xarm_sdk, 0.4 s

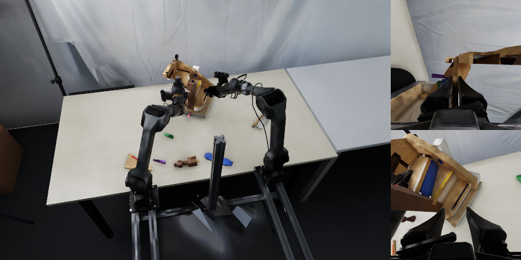R 458 -114 149, 60 36 -71, 15 -93 -35, 46. L 560 46 173, 98 -19 -1, 1 1 100, 10. Camera -560 166 1146, 62 -12 -78, -18 -98 0
right.set_servo_cartesian([457.5, -113.5, 148.5, -153.9, -37.5, -7.6])
right.set_gripper_position(401)
left.set_servo_cartesian([559.9, 45.7, 173.1, 90.5, 0.4, 79.2])
left.set_gripper_position(86)

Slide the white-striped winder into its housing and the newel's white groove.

right.set_servo_cartesian([457.4, -113.5, 148.7, -154.0, -37.5, -7.4])
right.set_gripper_position(391)
left.set_servo_cartesian([563.7, 40.9, 173.6, 90.6, -0.8, 78.7])
left.set_gripper_position(0)
